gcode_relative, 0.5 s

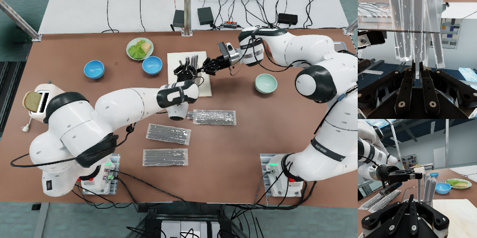R 525 -62 190, -24 95 -20, 96 21 -19, 0. L 542 5 241, 98 -16 -13, 16 99 -4, 9. Camera -54 28 1051, 31 3 -95, 0 -100 -3

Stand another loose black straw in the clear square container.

T1 G91 G1 X0.0 Y0.0 Z0.0 A0.0 B0.0 C0.0 S0.0
T2 G91 G1 X-0.1 Y-0.6 Z-1.6 A0.0 B0.0 C0.0 S0.0
